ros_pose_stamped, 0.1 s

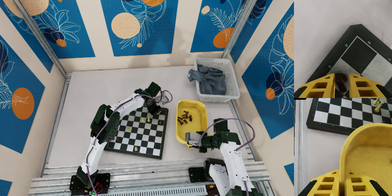R 142 -209 103, 26 70 -67, 96 -15 22, 5. L 379 -67 45, 17 -37 -91, -90 -43 1, 13. Camera -138 4 954, 55 -1 -83, -5 -100 -2
right_pose: {position: {x: 0.1417, y: -0.2091, z: 0.1031}, orientation: {x: -0.665, y: -0.626, z: -0.366, w: 0.180}}
right_gripper: {position: 0.0050}
left_pose: {position: {x: 0.3786, y: -0.0674, z: 0.0447}, orientation: {x: 0.827, y: -0.523, z: 0.173, w: 0.114}}
left_gripper: {position: 0.0131}

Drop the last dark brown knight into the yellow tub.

right_pose: {position: {x: 0.1416, y: -0.2091, z: 0.1031}, orientation: {x: -0.665, y: -0.626, z: -0.366, w: 0.180}}
right_gripper: {position: 0.0000}
left_pose: {position: {x: 0.3758, y: -0.0717, z: 0.1186}, orientation: {x: 0.817, y: -0.511, z: 0.232, w: 0.137}}
left_gripper: {position: 0.0000}
